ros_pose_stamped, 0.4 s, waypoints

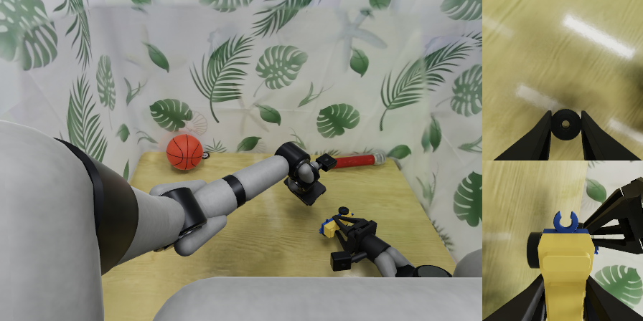R 398 -211 79, 82 47 -34, 30 16 94, 30. L 489 -156 76, 21 -43 -88, -82 -56 8, 26. Base. Camera 63 59 666, 70 -1 -72, 0 -100 1
right_pose: {position: {x: 0.3976, y: -0.2109, z: 0.0793}, orientation: {x: 0.414, y: 0.707, z: 0.498, w: 0.285}}
right_gripper: {position: 0.0305}
left_pose: {position: {x: 0.4890, y: -0.1559, z: 0.0763}, orientation: {x: 0.862, y: -0.444, z: 0.195, w: 0.147}}
left_gripper: {position: 0.0258}
base: {forward: 0.0000, left: 0.0000, turn_left: 0.000}

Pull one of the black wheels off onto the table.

right_pose: {position: {x: 0.3983, y: -0.2127, z: 0.0804}, orientation: {x: 0.418, y: 0.708, z: 0.492, w: 0.287}}
right_gripper: {position: 0.0092}
left_pose: {position: {x: 0.4951, y: -0.1551, z: 0.0426}, orientation: {x: 0.863, y: -0.444, z: 0.209, w: 0.122}}
left_gripper: {position: 0.0099}
base: {forward: -0.0001, left: 0.0000, turn_left: 0.001}
